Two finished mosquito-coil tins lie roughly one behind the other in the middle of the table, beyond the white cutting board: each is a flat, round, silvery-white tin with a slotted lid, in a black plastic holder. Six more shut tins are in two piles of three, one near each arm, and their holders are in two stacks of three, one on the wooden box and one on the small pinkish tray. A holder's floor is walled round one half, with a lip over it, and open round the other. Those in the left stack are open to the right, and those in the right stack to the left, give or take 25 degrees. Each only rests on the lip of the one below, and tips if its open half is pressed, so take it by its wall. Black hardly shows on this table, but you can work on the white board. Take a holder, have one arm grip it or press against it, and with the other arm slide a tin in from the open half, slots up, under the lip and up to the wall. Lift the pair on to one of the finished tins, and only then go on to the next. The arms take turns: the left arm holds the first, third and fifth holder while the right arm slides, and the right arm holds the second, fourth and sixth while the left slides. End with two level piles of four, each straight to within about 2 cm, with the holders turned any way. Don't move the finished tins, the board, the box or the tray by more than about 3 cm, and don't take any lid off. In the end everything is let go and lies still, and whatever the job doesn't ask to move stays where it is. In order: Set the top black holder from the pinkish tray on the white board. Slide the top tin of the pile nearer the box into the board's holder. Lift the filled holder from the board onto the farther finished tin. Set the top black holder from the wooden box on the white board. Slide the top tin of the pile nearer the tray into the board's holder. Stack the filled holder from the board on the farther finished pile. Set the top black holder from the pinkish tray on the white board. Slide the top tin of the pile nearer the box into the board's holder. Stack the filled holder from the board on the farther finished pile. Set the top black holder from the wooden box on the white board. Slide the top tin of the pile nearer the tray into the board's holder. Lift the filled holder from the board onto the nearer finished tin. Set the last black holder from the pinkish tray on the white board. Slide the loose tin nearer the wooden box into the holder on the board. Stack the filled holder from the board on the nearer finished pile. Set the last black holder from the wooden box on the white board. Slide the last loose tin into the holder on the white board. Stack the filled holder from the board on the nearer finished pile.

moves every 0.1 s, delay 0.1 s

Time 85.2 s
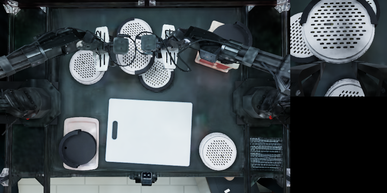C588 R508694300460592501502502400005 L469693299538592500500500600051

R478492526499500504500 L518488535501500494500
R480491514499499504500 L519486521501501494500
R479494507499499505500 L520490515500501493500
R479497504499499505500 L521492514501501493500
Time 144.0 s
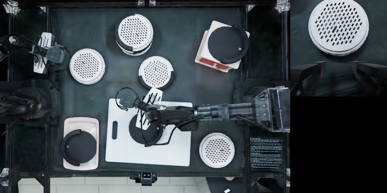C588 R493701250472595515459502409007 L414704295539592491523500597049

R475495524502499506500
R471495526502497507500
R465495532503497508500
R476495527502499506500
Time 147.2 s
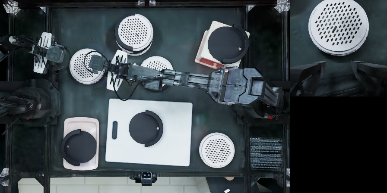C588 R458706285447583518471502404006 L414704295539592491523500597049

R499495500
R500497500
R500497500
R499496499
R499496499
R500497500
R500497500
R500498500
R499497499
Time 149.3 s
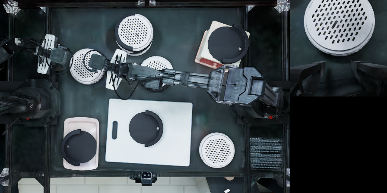C588 R456705286443580518472502404006 L414710295539592491523499597049

R505521500499501496500 L500501498
R506521499499501496500 L502501498
R506521499499501496500 L503501498
R504515499 L509500498
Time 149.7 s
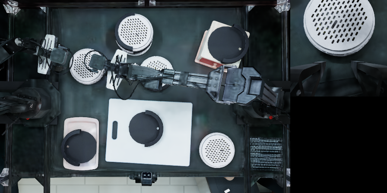C588 R456708286444581519471502404006 L414711295539592491523499597049

R503510500 L513501496
R500506500 L515501495
R499502500 L514500497
R498500500 L512500498
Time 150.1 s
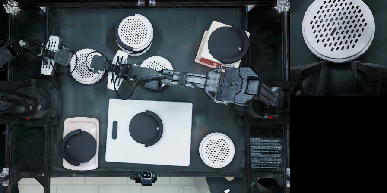C588 R457711286446582518471502404006 L418711294539592491523500597049

R497498500 L510500498
R494493501 L508499499
R492491501 L508497500
R491489501 L508497500
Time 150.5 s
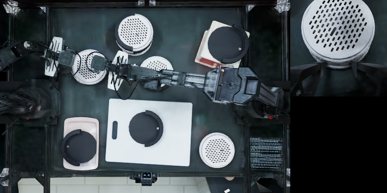C588 R458712286448583518471502404006 L420711293539592491523500597050

R491488502 L508496500
R489487501500499504500 L509496500
R490488501500499504500 L509496500
R490487502501499504500 L509496500
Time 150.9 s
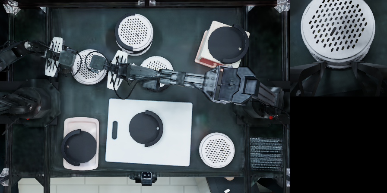C588 R458712286449584518470502404005 L420711293538592491522500598050

R490487501501499504500 L509496500
R490487502501500504500 L509496500
R489487501501499504500 L509496500
R490487501501500504500 L510496500
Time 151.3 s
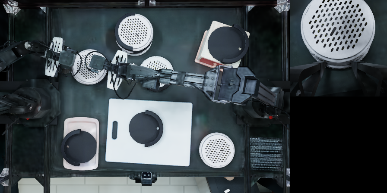C588 R458712286449584518471502404005 L420711293538592491522500598050

R490487501501500505500 L509495500
R489488500501499505500 L509496500
R490487501501499505500 L509496500
R489487500501499505500 L510495500
R490488500501499505500 L510496500
R489487500501499505500 L509496500
R492479498501499505500 L513490497501500498500
R495472495501499504500 L517485493
R502459487500498504500 L525474485
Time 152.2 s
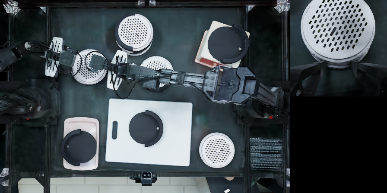C588 R458712286450585518471503404005 L420711292537592492521500598050

R508446480501497505500 L532466477501500497500
R512447472501496506500 L537470471501501497500
R514456469501496507500 L539477469502502497500
R509466476501497507500 L534484475502503497500
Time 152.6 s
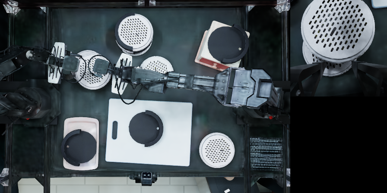C588 R465705280452586516473503404005 L427704284536593492516502599050

R509473475500497507500 L533488474502501496500
R512475475500498507500 L535489473502499495500
R508477477500498507500 L532489476502500495500
R508478474501497506500 L532490473502501495500
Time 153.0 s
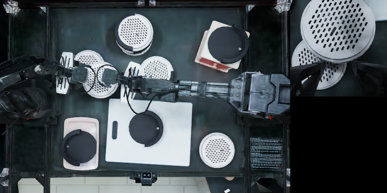C588 R473703271452587514476503403005 L435702275536593493515502599050

R510479472501497506500 L534491470502499495500
R508480476501497506500 L532490474502500495500
R507481474500497506500 L533489474502501495500
R511484475500498505500 L535488473502499495500
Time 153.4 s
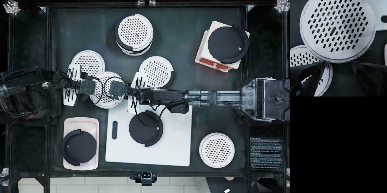C588 R479702261452587513479503402005 L441702265535593493513502599050

R510485477500498505500 L534488477502499494500
R510485474500497505500 L536487474503501494500
R511487472500497504500 L537486471502499494500
R509487475500497504500 L535486474502500494500
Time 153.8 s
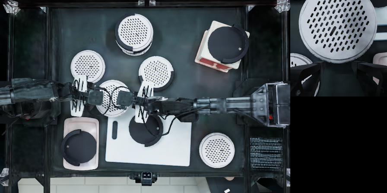C588 R485701253451586512480502402005 L447703255534594495510502599050

R509487473500497504500 L536486471502501493500
R511488472500497504500 L537486469502499493500
R508488475500497504500 L535485471501499492500
R509489471500497503500 L536485469501500492500
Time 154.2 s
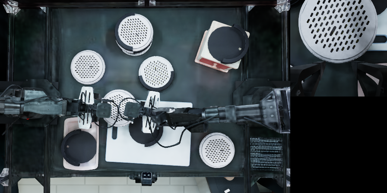C588 R491701243451587511483503401005 L453703245534594497507501600050

R510489471500497503500 L537485466501499492500
R507489475499497503500 L534485470500500493500
R506491474499497503500 L533486470500500492500
R505493478500498503500 L532488474500499493500
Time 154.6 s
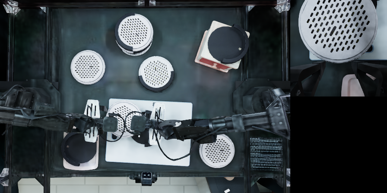C588 R496701233452587509487502401005 L458703234534594498506500600050

R504493481500498503500 L531487476500499492500
R501497486500498503500 L528491482499500492500
R498501492500499503500 L525495487499499493500
R496503494499499503500 L524497490499500493500
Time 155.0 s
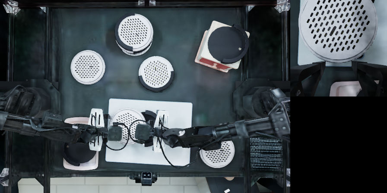C588 R500702227452587508488503401005 L462705227534594500504499600050

R496505494500498503500 L523495491499500493500
R495505495500498503500 L523493492498500492500
R495504497 L522491493498500492500
R495505498 L521491495498500492500
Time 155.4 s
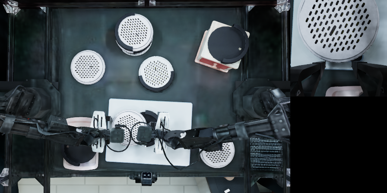C588 R500704225451587507489502401005 L463708225534594500504498600050

R494506499 L521492496499500493500
R493506500 L520493496499500493500
R493505500 L519493497498500493500
R493501501 L520490497498501492500
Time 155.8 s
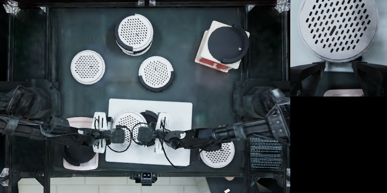C588 R501707224451587507490502401005 L463710224534594501503498600050

R492499501 L519487498498501493500
R492497502 L518487499498500493500
R491497502 L518487499498500493500
R491497502 L518487499498500493500
R492497503 L518487499499500493500
R492498502 L518487499498500493500
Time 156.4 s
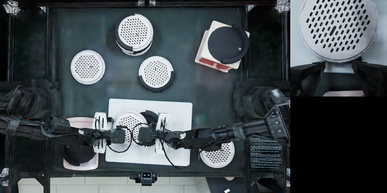C588 R501708224451587507490502401005 L463711224534594500503498600050

R491497502 L518487499498500493500
R492497502 L518487499498501493500
R494498503 L520489500499501493500
R496500503 L523490501499500493500
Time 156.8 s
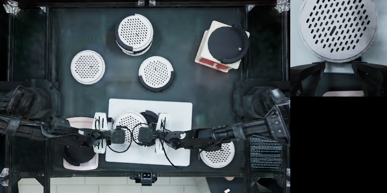C588 R501708224451587507490502401005 L464711224535594500503499600050

R497504503 L523493501498500493500
R497506503 L523495500498500493500
R499509501 L513497501498500493500
R502510500 L502498501498500494500
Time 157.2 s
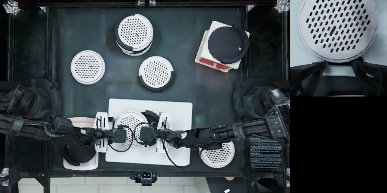C588 R502710224450586507490502401005 L465713224535594500503498600051

R503501500 L500495501498500494500
R505494500 L499493501499500495500
R510483500500499497500 L501494500500500494500
R514472499500497496500 L502495499500501492500
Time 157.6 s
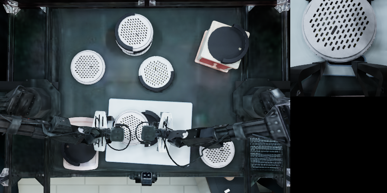C588 R503710224450586507489502401005 L464714225539592500502500600051

R525476497499496493500 L502496497500502490500
R533485495498494490500 L503496496500503487500
R537501496499494488500 L502497495500503488500
R536514495499494488500 L502496496500505490500
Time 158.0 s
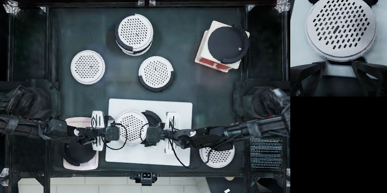C588 R512704224458590504495502400005 L464714225548588500499500600051

R525522495500496492500 L502496497501505494500
R516526496500497496500 L501496498501504497500
R501520496500497498500 L502496498501502498500
R492515498 L502496498
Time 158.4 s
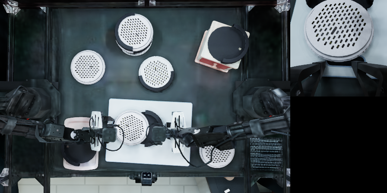C588 R519710224465594502499502400005 L464714224553585499502499600051

R486508499 L503496498
R482503500 L504496499
R486501501 L511497499
R490501501 L519497499
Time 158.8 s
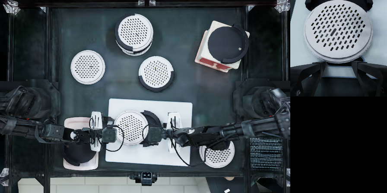C588 R516712223466594501500502400005 L464714224553585499503499600051

R493501501 L527497499
R494502501 L530497499
R495501500 L529497500
R495501501 L521496499
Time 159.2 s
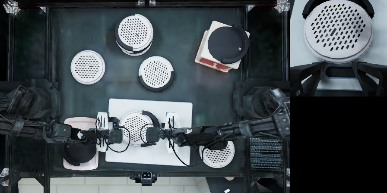C588 R514712223466594501500501400005 L471714223553585499504498600051

R495500501 L519495500
R495500502 L517494500
R495500502 L518493500
R496500501 L516493501
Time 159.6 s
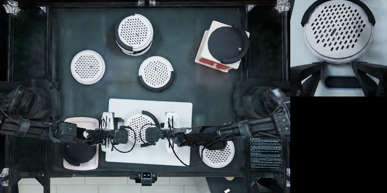C588 R514712223466594501500501400005 L475714223553585499504499600051

R495500501 L515494501
R494496503 L517490501
R493492503 L518488501499499497500
R492493503 L516488500498499497500
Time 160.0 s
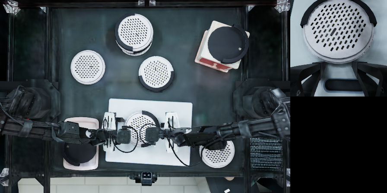C588 R515712223467595501501502400005 L476714223551586500504498600051

R491493503 L516489501498499496500
R490493503 L515489500498499496500
R490493503 L514490500499499496500
R490493503 L514490500499499496500
